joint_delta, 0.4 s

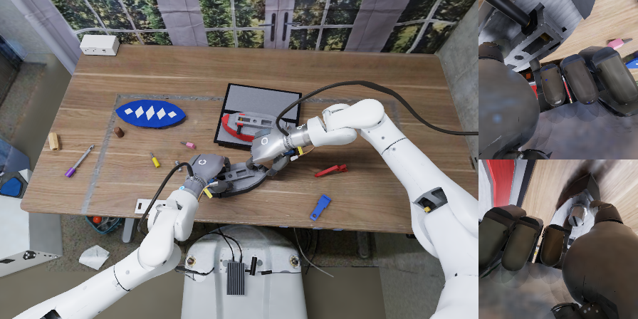R joints -10 -41 -53 -75 -57 67 8, 459 -68 58, 2 0 -100, -41 -91 -1, 28, tips -66 -145 227, -65 -182 227, -31 -144 132, -12 -150 120, 3 -158 114. L joints 57 42 47 -131 55 44 -22, 435 36 58, 6 -26 -96, 98 21 0, 28, tips -67 146 221, -66 184 222, -29 146 128, -12 151 120, 5 160 111. Camera 121 -9 855, 42 1 -91, 0 -100 -2

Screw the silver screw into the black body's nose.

R560540466582438564421472t503495498i503506498r500500500 L500500500500500500500472t500500500i500500500r500500500
